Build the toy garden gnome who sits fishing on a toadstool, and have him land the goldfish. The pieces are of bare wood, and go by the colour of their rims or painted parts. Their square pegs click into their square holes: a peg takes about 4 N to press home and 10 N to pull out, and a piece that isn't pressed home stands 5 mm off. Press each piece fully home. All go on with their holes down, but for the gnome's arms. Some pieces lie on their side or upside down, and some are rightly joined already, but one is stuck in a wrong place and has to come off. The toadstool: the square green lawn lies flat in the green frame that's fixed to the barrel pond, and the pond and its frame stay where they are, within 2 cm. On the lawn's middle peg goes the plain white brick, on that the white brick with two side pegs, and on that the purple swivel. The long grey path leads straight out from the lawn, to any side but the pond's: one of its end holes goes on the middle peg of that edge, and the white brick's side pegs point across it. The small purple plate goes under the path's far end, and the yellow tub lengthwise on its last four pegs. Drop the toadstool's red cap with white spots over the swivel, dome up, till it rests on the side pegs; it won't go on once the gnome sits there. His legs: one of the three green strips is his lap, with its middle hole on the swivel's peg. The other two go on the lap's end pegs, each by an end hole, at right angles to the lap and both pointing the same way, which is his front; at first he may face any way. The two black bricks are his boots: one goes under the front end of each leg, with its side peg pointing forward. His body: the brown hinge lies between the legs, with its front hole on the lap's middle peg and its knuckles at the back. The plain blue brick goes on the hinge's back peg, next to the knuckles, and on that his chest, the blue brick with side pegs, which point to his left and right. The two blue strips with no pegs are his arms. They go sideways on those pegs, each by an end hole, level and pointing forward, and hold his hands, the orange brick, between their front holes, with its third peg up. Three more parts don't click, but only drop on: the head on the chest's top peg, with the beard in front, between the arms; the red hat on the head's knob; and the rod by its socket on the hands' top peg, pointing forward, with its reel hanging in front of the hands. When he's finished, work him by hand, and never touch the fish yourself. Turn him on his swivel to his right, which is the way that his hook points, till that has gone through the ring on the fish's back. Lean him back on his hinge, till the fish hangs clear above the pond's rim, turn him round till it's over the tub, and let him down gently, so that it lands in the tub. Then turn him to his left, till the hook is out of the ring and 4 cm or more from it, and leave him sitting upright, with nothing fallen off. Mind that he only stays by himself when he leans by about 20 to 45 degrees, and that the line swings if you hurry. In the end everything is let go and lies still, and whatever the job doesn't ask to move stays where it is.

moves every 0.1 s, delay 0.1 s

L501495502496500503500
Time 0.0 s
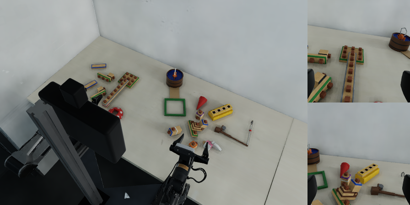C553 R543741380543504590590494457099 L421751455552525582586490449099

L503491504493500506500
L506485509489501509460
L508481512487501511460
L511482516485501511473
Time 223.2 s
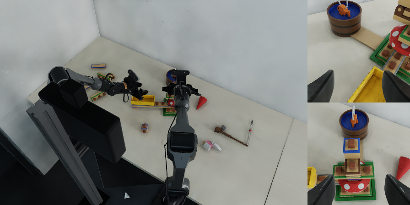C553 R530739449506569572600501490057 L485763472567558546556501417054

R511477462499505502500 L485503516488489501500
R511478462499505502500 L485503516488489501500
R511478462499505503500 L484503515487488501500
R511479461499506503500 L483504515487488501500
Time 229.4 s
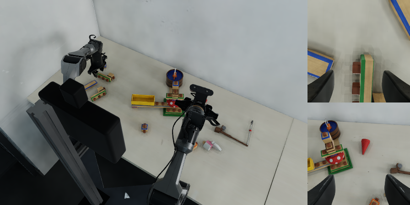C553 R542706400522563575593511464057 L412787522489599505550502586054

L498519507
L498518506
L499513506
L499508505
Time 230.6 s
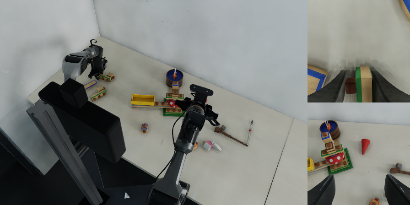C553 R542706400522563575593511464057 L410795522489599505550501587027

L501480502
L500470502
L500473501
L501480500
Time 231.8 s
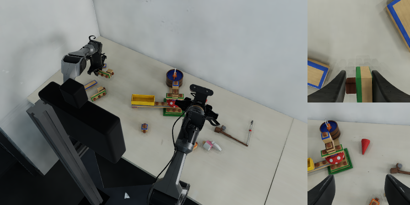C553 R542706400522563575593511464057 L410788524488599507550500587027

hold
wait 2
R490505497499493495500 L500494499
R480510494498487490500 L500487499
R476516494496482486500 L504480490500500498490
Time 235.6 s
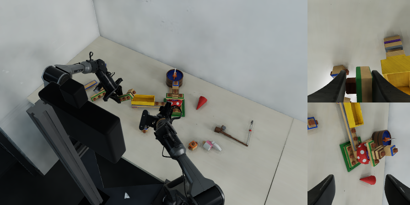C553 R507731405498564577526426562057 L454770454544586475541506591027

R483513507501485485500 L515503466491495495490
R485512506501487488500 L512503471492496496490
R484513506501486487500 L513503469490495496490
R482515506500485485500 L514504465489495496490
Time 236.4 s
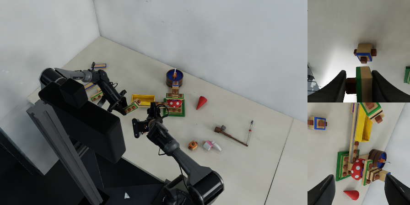C553 R498737408493564577489423563057 L463770434554575462537519591027

R482515505501486486500 L515507473488495501490
R478518505501484484500 L519510473487496502490
R474522507501481482500 L514511480490496502490
R473524507501480481500 L506509489493497503490
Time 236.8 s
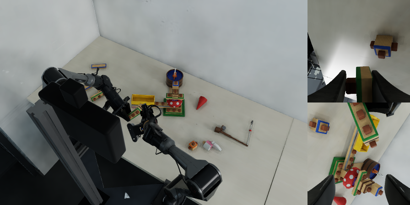C553 R491741409490564576469425559057 L469770425556569455535529589027

R474524509501482483500 L500508496497497503490
R478523509500484485500 L498508497498498503490
R482521508500488488500 L498507497498499503490
R486517507500490490500 L498507497498499502490
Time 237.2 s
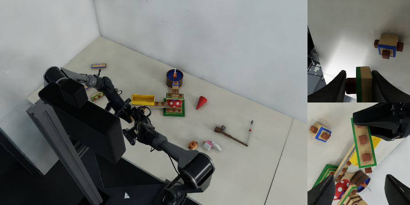C553 R484747412488565575447432551057 L470771424557569455534531589027

R490514508500493493500 L498506498498499502490
R493511508500495495500 L499504499
R495509508500497497500
R497508509500498497500
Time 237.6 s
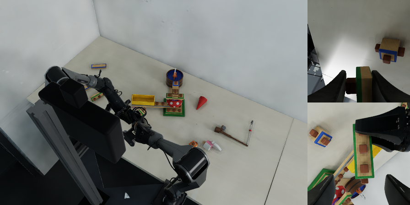C553 R481751414487567573439436547057 L470772423556569454532533589027

R498509509
R499509509
R499508508
R499505506
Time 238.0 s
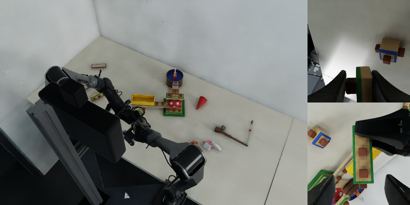C553 R480753416487567573438437546057 L470772423556569454532533589027

R500504504
R500503503
R500503502
R500503502
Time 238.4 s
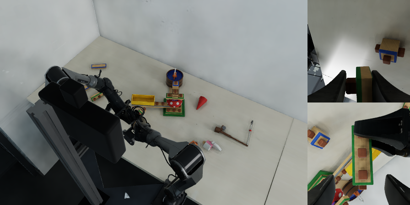C553 R480754416487567573438437546057 L470772423556569454532533589027

R500503502
R500502501
hold
hold
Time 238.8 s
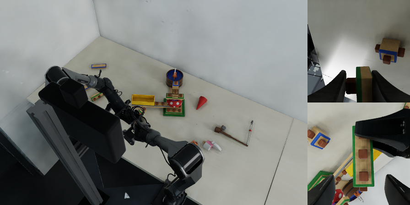C553 R480754417487567573437437546057 L470772423556569454532533589027

hold
R498505508500498499500
R496509515500497499500
R495509515501497499500
R495508513
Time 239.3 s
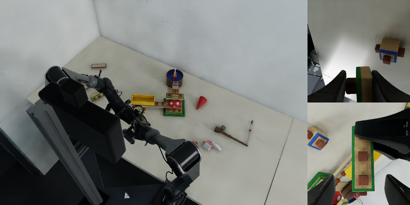C553 R479756420487567573436438545057 L470772423556569454532533589027

R496507511
R498506510
R498505508
R499505507
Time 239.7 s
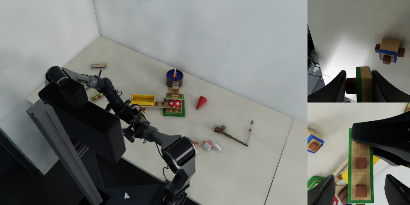C553 R478759423486567573435438544057 L470772423556569454532533589027

R499505507
R499505507
R499503505
R499502504
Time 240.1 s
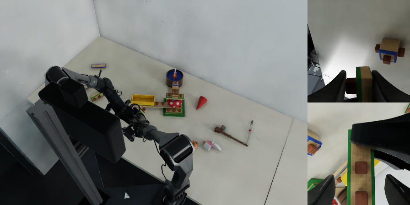C553 R478761425486567573435438544057 L470772423556569454532533589027

R499501503
R500501502500500500460
R500500501500500500460
R500500501500500500460
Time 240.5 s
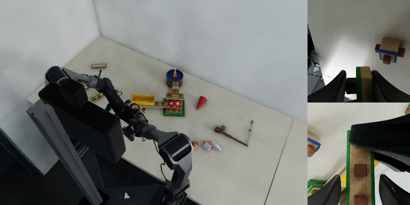C553 R477762426486567573435438544037 L470772423556569454532533589027

R500499500500500500470
R500499500500500500470
R500499500500500499470
hold
hold
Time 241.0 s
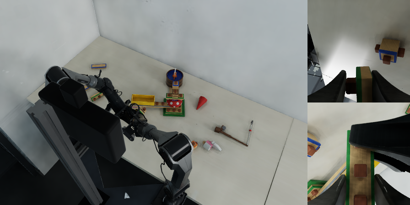C553 R477762426486567573435438544031 L470772423556569454532533589027

hold
hold
L500500500500500500519
L500500500500500500519
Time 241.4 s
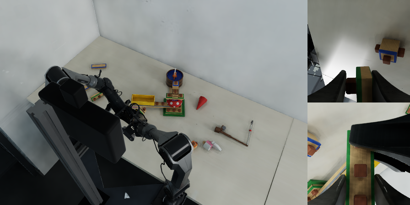C553 R477762426486567573435438544031 L470772423556569454532533589028

L500500499500500500516
hold
hold
hold
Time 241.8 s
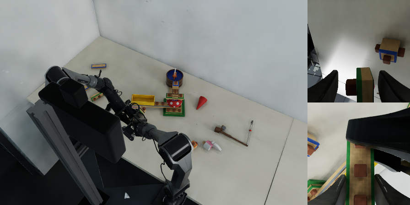C553 R477761426486567573435438544031 L470772423556569454532533589045

hold
L493492506
L486483512
L480475518504502499500
L477471522509506497500
R516499497499508503490 L481477520515510496513
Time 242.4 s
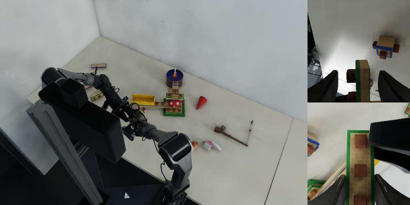C553 R477761426486567573435438544031 L466767427557569455532532589045

R531497494498515506490 L486484516518513495513
R528497495498514506490 L492491510514510496507
R531494498499517507490 L495492510515510495500
R533492501499520509490 L496491511517511495500
